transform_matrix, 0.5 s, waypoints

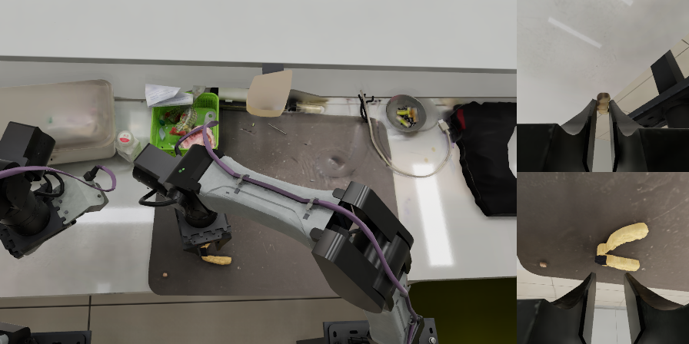R 178 6 48, -2 -3 -100, 22 -98 2, 30. L 176 298 87, -1 0 -100, -85 -53 1, 13. Camera 0 0 853, 37 -11 -92, -4 -99 10
right matrix: 0.976 0.217 -0.023 0.178 0.217 -0.976 -0.025 0.006 -0.028 0.020 -0.999 0.048; gripper: 0.030
left matrix: 0.529 -0.849 -0.010 0.176 -0.849 -0.529 -0.002 0.298 -0.003 0.009 -1.000 0.087; gripper: 0.013

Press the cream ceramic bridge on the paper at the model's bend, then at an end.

right matrix: 0.976 0.218 -0.016 0.179 0.218 -0.976 -0.001 0.017 -0.016 -0.003 -1.000 0.046
left gripper: 0.000
